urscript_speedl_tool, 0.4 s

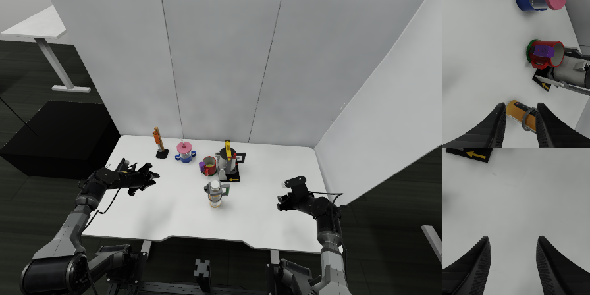R 275 719 344, -22 80 57, 94 0 35, 37. L -246 704 407, 49 73 47, 55 -68 49, 25. Camera 938, 3 77 63, 100 -3 0

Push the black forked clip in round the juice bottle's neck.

speedl(in_tool([-0.067, 0.030, -0.052, -0.27, 0.09, 0.29]), a=5) # right
rq_move(159) # right
speedl(in_tool([0.030, -0.116, -0.080, 0.29, 0.31, 1.35]), a=5) # left
rq_move(189) # left
